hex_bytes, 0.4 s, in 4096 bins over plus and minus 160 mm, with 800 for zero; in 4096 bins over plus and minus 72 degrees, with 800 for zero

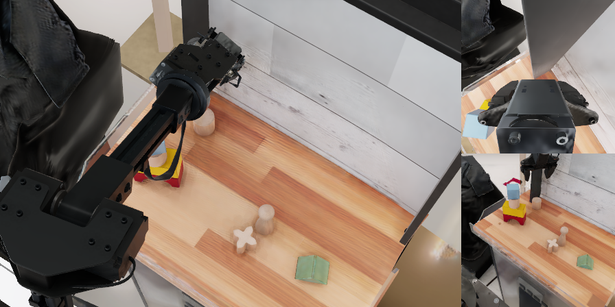R -39 750 451, -15 91 39, 92 -2 38, 55. Camera 869, 0 90 43, 100 0 0

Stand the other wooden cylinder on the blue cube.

71E814A1C80080080000D
